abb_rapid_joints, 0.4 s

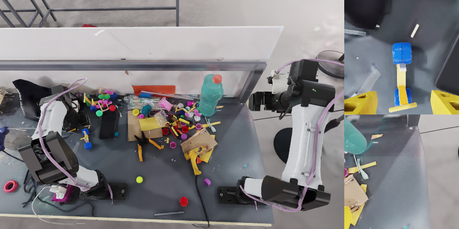R joints -13 78 98 -84 -7 -11, 275 -344 302, 46 1 -89, -1 -100 -2, 94. L joints 24 87 66 -60 -5 0, 263 432 109, 11 13 -99, 42 -91 -8, 46. Camera -114 -22 892, 50 3 -87, 4 -100 -2
T_ROB_R: MoveAbsJ [-13.1,77.6,98.0,-83.9,-6.5,-10.8], vmax, fine, tool0;
T_ROB_R: g_MoveTo 94.4;
T_ROB_L: MoveAbsJ [24.0,87.5,66.1,-59.9,-4.7,0.2], vmax, fine, tool0;
T_ROB_L: g_MoveTo 46.5;

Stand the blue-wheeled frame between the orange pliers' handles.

T_ROB_L: MoveAbsJ [24.6,90.2,63.8,-54.7,-4.5,0.8], vmax, fine, tool0;
T_ROB_L: g_MoveTo 46.0;
